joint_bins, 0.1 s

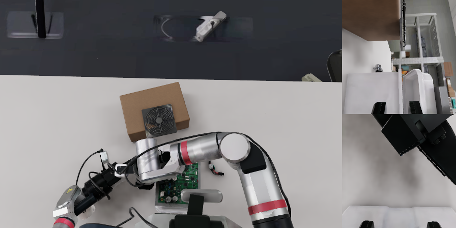R joints -113 -14 90 -87 95 -64 100, 247 147 149, 0 14 -99, 100 1 0, 48. L joints -4 41 -18 -78 -15 -54 -37, 300 204 103, 63 -78 -2, -2 -4 100, 19. Camera 59 33 1261, 36 2 -93, 4 -100 -1

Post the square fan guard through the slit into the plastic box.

128 128 128 128 128 128 128 98 112 122 133 142 116 126 112 56
